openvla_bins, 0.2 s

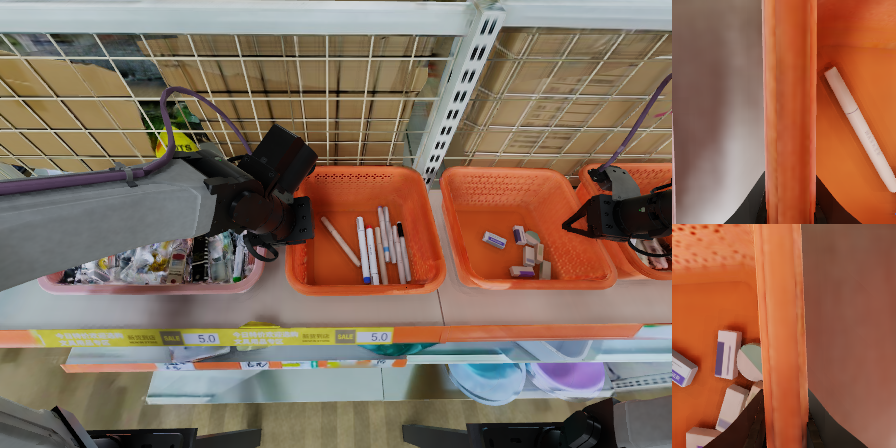R 442 4 570, -21 17 96, 98 11 19, 14. L -72 12 545, 17 19 97, 98 -14 -15, 13. Camera 553, 1 -53 -85

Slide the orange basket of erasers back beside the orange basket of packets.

128 128 128 128 128 127 0 128 130 130 128 128 128 0
